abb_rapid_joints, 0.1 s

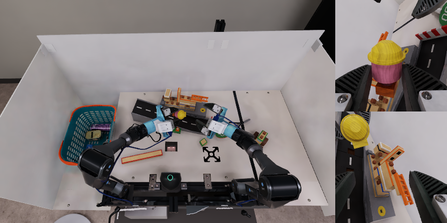R joints 2 69 -28 -69 -42 6, 326 -121 204, 71 66 -25, 61 -40 69, 76. L joints -26 85 -39 53 -36 14, 334 7 185, 57 -78 -26, -62 -19 -76, 40. Camera -196 35 1006, 56 2 -83, 0 -100 -2
T_ROB_R: MoveAbsJ [1.8,68.9,-28.3,-68.7,-41.6,6.0], vmax, fine, tool0;
T_ROB_R: g_MoveTo 75.7;
T_ROB_L: MoveAbsJ [-26.3,84.8,-38.6,52.9,-35.5,13.5], vmax, fine, tool0;
T_ROB_L: g_MoveTo 39.5;

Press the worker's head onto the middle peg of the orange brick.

T_ROB_R: MoveAbsJ [2.2,71.0,-26.2,-73.6,-48.3,6.6], vmax, fine, tool0;
T_ROB_R: g_MoveTo 76.6;
T_ROB_L: MoveAbsJ [-21.2,87.3,-37.0,64.8,-47.5,6.0], vmax, fine, tool0;
T_ROB_L: g_MoveTo 0.0;
